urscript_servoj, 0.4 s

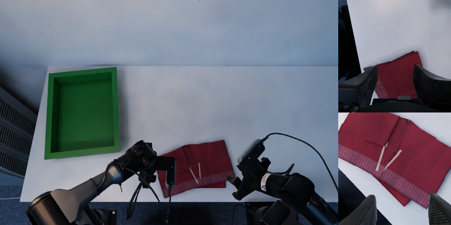R joints 42 43 -47 3 66 -1, 125 -161 239, 30 39 -87, 70 -71 -7, 42. L joints -49 83 -53 0 62 44, 161 107 129, 0 0 -100, 100 -6 0, 51. Camera 7 42 1063, 36 -1 -93, -2 -100 0
servoj([0.7392, 0.7512, -0.8180, 0.0529, 1.1561, -0.0164]) # right
rq_move(148) # right
servoj([-0.8567, 1.4430, -0.9198, -0.0075, 1.0802, 0.7764]) # left
rq_move(125) # left

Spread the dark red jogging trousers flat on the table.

servoj([0.6720, 0.9929, -0.6689, 0.0254, 1.0138, -0.5908]) # right
rq_move(122) # right
servoj([-1.0468, 1.5459, -0.8972, -0.0039, 0.9666, 0.4070]) # left
rq_move(139) # left
